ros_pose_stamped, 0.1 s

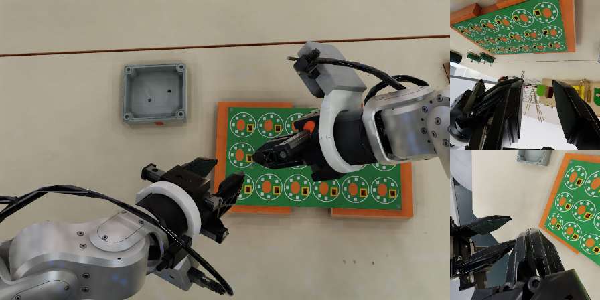R 311 0 117, 2 77 -63, 51 -55 -66, 1. L 294 39 119, 56 -44 -70, 45 87 -19, 30. Camera 163 -12 690, 26 9 -96, 1 -100 -8
right_pose: {position: {x: 0.3113, y: -0.0003, z: 0.1170}, orientation: {x: -0.873, y: -0.235, z: -0.123, w: 0.410}}
right_gripper: {position: 0.0013}
left_pose: {position: {x: 0.2936, y: 0.0388, z: 0.1194}, orientation: {x: 0.182, y: 0.904, z: -0.173, w: 0.346}}
left_gripper: {position: 0.0300}

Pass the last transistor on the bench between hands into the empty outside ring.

right_pose: {position: {x: 0.3051, y: -0.0222, z: 0.1224}, orientation: {x: -0.884, y: -0.193, z: -0.191, w: 0.380}}
right_gripper: {position: 0.0000}
left_pose: {position: {x: 0.2887, y: 0.0427, z: 0.1237}, orientation: {x: 0.088, y: 0.918, z: -0.214, w: 0.323}}
left_gripper: {position: 0.0302}
